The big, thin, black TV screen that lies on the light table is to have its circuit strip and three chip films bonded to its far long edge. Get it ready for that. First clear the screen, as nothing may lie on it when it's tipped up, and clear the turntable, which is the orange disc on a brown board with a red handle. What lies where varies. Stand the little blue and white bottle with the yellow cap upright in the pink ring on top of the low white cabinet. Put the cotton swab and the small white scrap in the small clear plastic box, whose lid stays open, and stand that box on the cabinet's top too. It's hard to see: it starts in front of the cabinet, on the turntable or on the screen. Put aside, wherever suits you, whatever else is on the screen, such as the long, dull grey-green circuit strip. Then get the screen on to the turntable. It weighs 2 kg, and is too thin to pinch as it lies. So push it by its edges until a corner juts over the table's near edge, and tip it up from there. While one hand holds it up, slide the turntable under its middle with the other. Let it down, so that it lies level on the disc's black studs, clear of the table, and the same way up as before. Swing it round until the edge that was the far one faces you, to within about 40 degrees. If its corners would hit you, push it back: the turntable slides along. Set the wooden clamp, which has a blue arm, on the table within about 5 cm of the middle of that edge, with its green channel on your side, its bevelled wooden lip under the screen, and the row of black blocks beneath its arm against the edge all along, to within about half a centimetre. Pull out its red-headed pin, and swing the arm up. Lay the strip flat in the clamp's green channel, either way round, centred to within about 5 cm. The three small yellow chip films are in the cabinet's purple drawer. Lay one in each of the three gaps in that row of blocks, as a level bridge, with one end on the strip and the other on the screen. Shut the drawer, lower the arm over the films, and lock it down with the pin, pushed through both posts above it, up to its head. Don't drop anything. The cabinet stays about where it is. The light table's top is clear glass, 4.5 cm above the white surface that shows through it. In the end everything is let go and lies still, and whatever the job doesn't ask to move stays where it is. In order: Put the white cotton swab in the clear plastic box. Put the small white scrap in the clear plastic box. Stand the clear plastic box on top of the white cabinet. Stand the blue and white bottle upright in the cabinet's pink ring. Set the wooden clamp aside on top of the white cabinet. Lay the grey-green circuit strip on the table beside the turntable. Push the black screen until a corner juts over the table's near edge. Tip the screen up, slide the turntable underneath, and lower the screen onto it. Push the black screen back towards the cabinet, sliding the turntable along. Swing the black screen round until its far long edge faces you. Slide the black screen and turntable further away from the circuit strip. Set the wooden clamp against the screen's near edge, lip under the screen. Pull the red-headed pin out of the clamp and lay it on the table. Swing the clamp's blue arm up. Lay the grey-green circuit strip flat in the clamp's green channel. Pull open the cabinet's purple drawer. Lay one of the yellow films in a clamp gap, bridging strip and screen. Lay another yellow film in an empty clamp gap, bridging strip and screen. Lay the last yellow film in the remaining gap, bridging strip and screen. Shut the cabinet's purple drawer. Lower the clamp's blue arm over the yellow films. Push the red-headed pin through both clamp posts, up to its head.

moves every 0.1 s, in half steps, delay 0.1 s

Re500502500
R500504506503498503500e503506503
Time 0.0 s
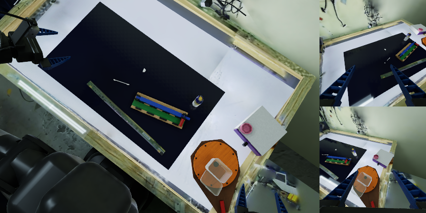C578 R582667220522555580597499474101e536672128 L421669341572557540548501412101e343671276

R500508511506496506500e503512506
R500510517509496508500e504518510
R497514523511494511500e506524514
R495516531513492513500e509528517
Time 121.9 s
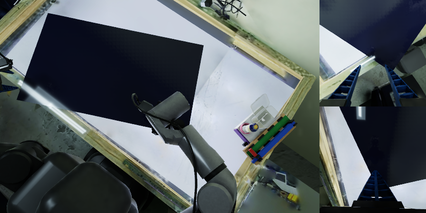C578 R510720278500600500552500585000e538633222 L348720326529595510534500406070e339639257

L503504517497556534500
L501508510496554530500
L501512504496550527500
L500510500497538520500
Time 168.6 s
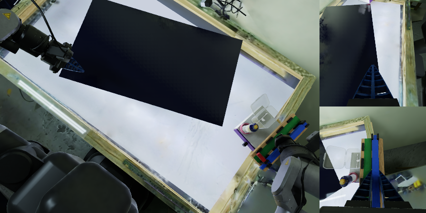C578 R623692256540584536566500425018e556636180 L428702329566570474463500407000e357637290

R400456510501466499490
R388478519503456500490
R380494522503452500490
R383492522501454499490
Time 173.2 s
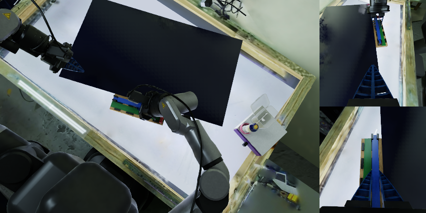C578 R483725299448584516530500596018e541654227 L428702329566570474463500407000e357637290

R504500516
R504500510
R503500508
R504500510
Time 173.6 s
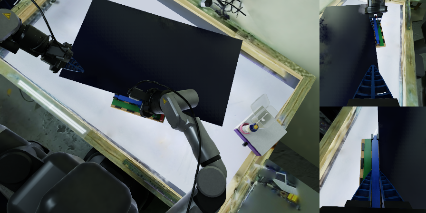C578 R483725301448584516530501595018e539655229 L428702329566570474463500407000e357637290

R504500513
R506500514
R506500514
R507500510503502500517
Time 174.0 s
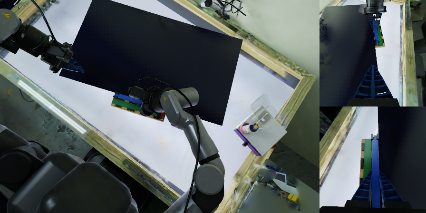C578 R483725303447584515529501596018e538655230 L428702329566570474463500407000e357637290

R504500507503502500517
R506500506503502500513
R504506496
R504506496
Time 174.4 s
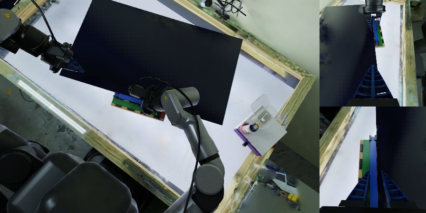C578 R484724304447583517530500595033e538655230 L428702329566570474463500407000e357637290

R504506496
R503506497
R503506497
R504506496
R504506496
R503506497
R503506497
R503506497
R501506496
R501506496
R501506496
R501506496
R501504496
R503504497
R504502499
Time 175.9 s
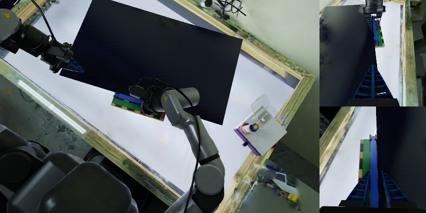C578 R484725304447583517530500595033e538656230 L428702329566570474463500407000e357637290

hold
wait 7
R501500504
R501500507
R499500510
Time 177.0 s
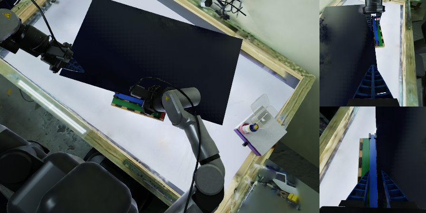C578 R485725304448583517531500595033e538656230 L428702329566570474463500407000e357637290

R497498511
R497498508
R497498508
R497498508
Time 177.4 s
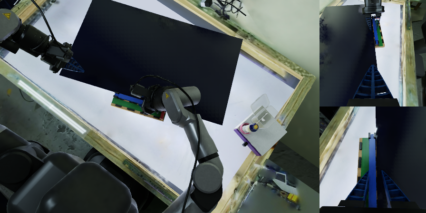C578 R485726304447584516530501595034e537656231 L428702329566570474463500407000e357637290

R497496508
R497496508
R497498508
R497498508
R497496508
R497496508
R497498508
R497498508
R497496508
R499496507
R500498511
R500498514
R500496514
R500496511
R501496510
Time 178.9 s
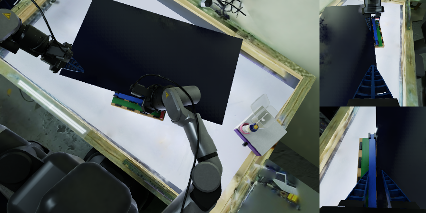C578 R485726305447583515530501595035e536656231 L428702329566570474463500407000e357637290

R501496510
R501496510
R501496510
R501496510
R501496510
R501496510
R501496510
R501496510
R501496510
R501496510
R503492503
R504486496
R518460487
R528438483
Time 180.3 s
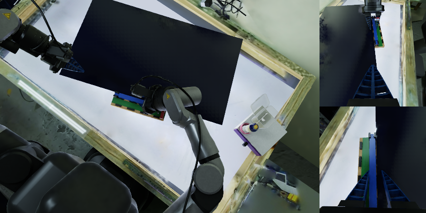C578 R486724304447583516530501595034e538655230 L428702329566570474463500407000e357637290

R528434486507488496500
R524442487513476493500
R521464484518460490500
R527484481523450486500
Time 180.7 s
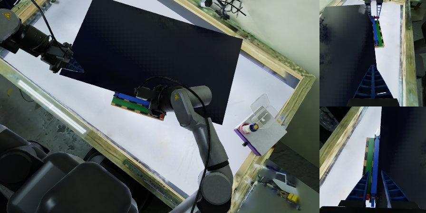C578 R492713300449585514517494598034e541650226 L428702329566570474463500407000e357637290

R530494481523446486500 L524504490499498501500
R528496480524446487500 L547508479
R530498481525446486500e508484486 L578510464500500500500
R530498479525444486500e510478484 L596512457501498499500
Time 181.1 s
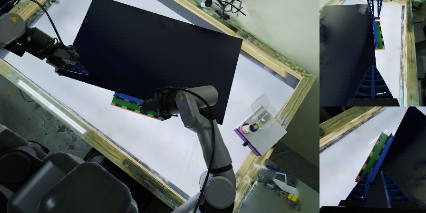C578 R498712296453588510475476594034e542649224 L434703327566571474465499406000e358637291

R531496480524446484500 L604512451
R530498479524446484500 L602512451500500500500
R530498479524446484500 L603512453500498500500
R530498479524446484500 L603512453
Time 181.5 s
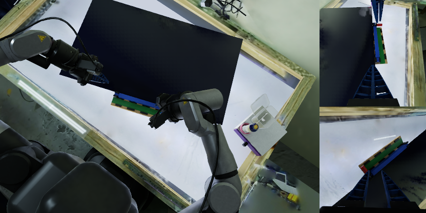C578 R505712291460591508437466570034e545646221 L455706318567571476467499406000e362636295

R525498480523448486500e513478476 L602512451500500500500
R524498481521452487500e511476474 L602512451500498500500
R523496486516464490500 L603512450
R514496491511476494500 L602514451
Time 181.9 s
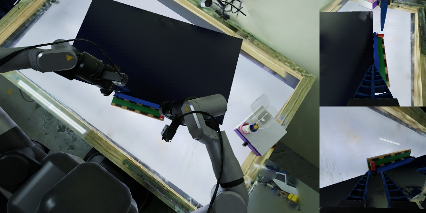C578 R511712287466594509414465536034e547644216 L477709309567571478469499405000e374636302

R504498496506488497500 L596514454500500500500
Re497484497 L589514459501498501500
Re496480499 L565512469
L547506476
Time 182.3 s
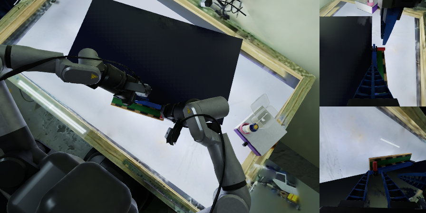C578 R512712286467594509411465528034e548642215 L495712300567571479470499405000e389635307

L523502491
L507500499
hold
hold
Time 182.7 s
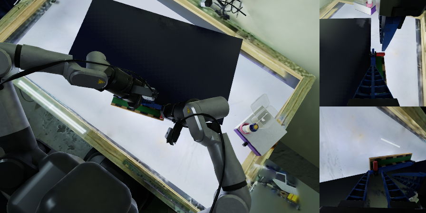C578 R512712286467594509410466528034e548641215 L500713298567571479470500405000e395634308

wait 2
R496512501 L501520499
R492524503 L503538494
R487536501 L499542496
R484540501 L499532496
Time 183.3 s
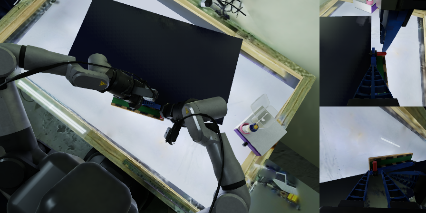C578 R511715287467594510410465528034e548642215 L500717298567571479471500404000e396635309

R486536500 L499522499
R489532500 L500516500
R492524500 L500508503
R493518499e496498504 L497506500
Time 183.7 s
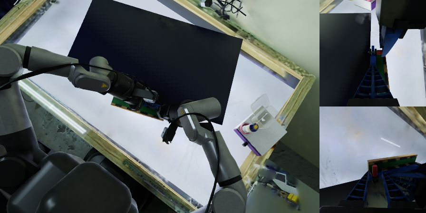C578 R509721288467594510410466528034e547644216 L501720298568571479471500404000e397637310

R496510499e497494503 L494506500
L494506500
R499500501501498499466 L494506500
R499502501501498499466 L496506499
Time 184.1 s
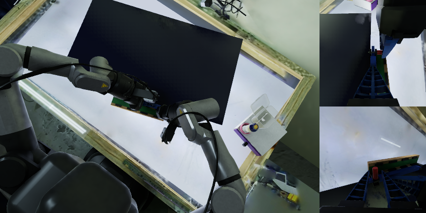C578 R508722288467594510410466528027e547644217 L501720298568571479471500404000e397637310

R500502500500500500480 L494506500
R500502500500500500486 L494506500
R500500500500500500486 L496506499
R500500500500500500486 L496506499
L496506499
L496506499
L496506499
L496506499
L496506499
L496506499
L496506499
L496506499
L496506499
L496506499
L496506499
L496506499
L496506499
R497500492 L496506499
R496500484 L496506499
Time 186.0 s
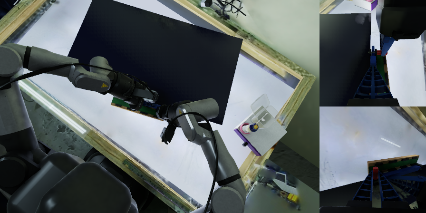C578 R508722288467594510410466527014e547644217 L501720298568571479470500404000e397637310

R493500476 L496506499
R491500472 L496506499
R490500468 L496506499
R491500466 L496506499
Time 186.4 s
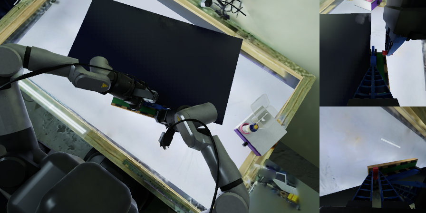C578 R507723283467594510410466527014e549643213 L501720298568571479470500404000e397637310

R494500466499500499490 L496506499
R498500465499500496490 L496506499
R513504456496500484490 L494482500
R527506448493500476490 L494458500
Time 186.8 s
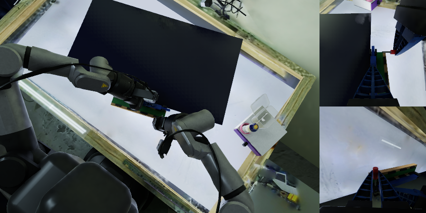C578 R506723275470595509409469528014e551640209 L500720298567571479470500405000e396637309

R531506446491498472490 L469436511499498496500
R531506446491500472490 L441432520500496492500
R528506449493500473490 L407448532499494490500
R528508449491498475490 L388458533499494490500
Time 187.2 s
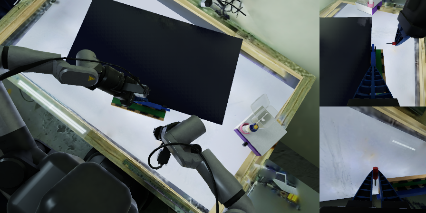C578 R512725265489599503405488530014e550635207 L490710301569569479472500404000e383634305

R520514466494498483490 L380464539499492490500
R511520480497500492490 L381462537499492490500
R503524492 L380464539497492492500
R500526494 L380464539499492490500
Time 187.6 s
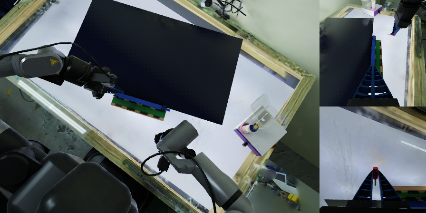C578 R515728259499600500404499529014e549633206 L465702308574565481475500403000e360636292

R500520497 L380464544499490490500
R500516497 L379466543499490490500
R500508500499500499514 L379466543499492490500
R501504499499500499514e504514501 L379466543499492490500
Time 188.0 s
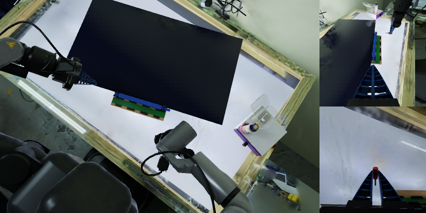C578 R515731258499600500404499529015e550635207 L440695316579559483480500402000e347637278

R501502499500500500511e504512499 L386466542499492490500
L394468539499492493500
L421476529500494494500
L445482521500496494500
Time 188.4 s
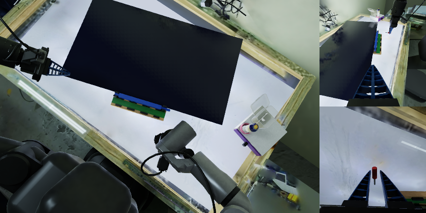C578 R515732258500600500404500529026e550636207 L417689323583555486484499401000e344639272

L475490511
L493496507
hold
hold
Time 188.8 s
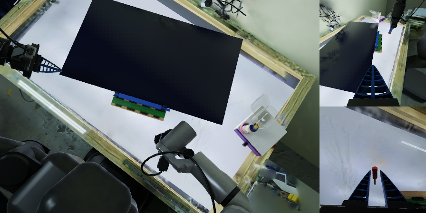C578 R515732258500600500404500529026e550636207 L412688325584553487485499401000e343639272

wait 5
R500482500
R500464500
R503450511500508503500
R503448517497516508500
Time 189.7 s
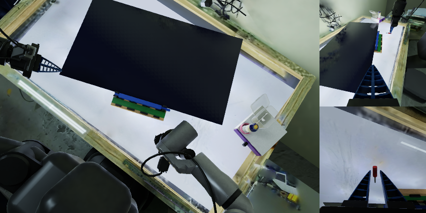C578 R515728257498600498405499530026e550635206 L412688325584553487485499401000e343639272

R507464530494530517473
R510482535492544525473
R511498537489550528486
R511502537487550530500
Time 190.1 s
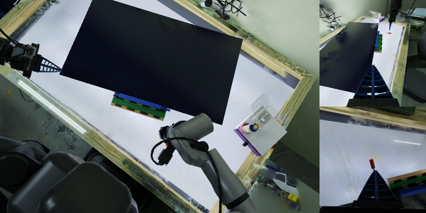C578 R516722263483598495416488553000e550636206 L412688325584553487485499401000e343639272

R510502538486550531500
R513502538486552531500e499522516
R510502538486552531500e499520516
R516504538486550528500
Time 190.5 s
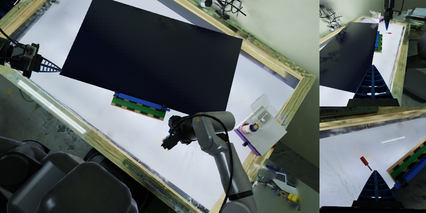C578 R517721270458591497445478581000e551641208 L412688325584553487485499401000e343639272

R514504537486550531500
R513504535486550531500
R511504537486550531500
R509502537486550531500
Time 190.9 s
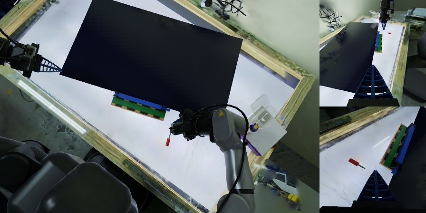C578 R520722278440579507484479596000e552648210 L412688325584553487485499401000e343639272

R510502535486550531500
R510502538486550531500
R511504534487548530500
R510504532490544527500
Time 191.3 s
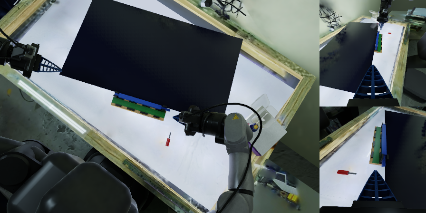C578 R522722286428566524524490597000e553655209 L412688325584553487485499401000e343639272

R510502524492534520500
R504500516493522516500
R503498508497510508500
R503500503
